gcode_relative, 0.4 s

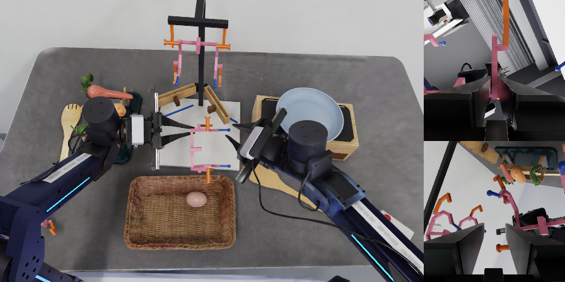R 326 -58 300, 61 70 -37, -79 51 -34, 25. L 339 38 279, 5 -100 0, 87 4 49, 6. Camera -3 5 860, 48 -3 -88, 2 -100 4

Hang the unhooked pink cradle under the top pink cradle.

T1 G91 G1 X-25.7 Y12.1 Z-22.3 A1.6 B-9.2 C28.6 S26.3
T2 G91 G1 X0.6 Y0.3 Z0.2 A0.1 B0.2 C0.0 S0.0
